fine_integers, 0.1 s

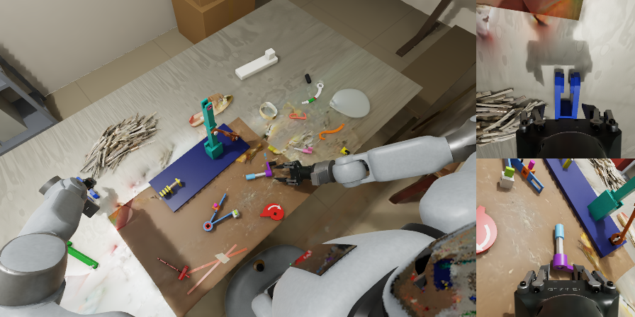R 372 -202 44, 60 43 -67, 80 -31 52, 40. L 717 450 50, 50 13 -86, -31 95 -4, 64. Camera 138 129 960, 36 -24 -90, -55 -83 0
37231,-20212,4379,21655,18005,12429,3960,71724,44952,5050,-4225,25658,597,6439

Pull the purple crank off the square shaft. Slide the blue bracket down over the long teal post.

37233,-20211,4386,21662,18002,12431,4004,72134,45318,4767,-4013,25548,871,6460
